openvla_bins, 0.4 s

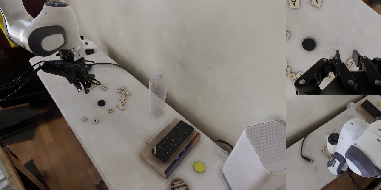R -252 -22 788, 1 72 69, -94 -22 25, 34. Camera 575, -3 -71 -70

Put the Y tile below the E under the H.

133 148 109 128 88 90 97
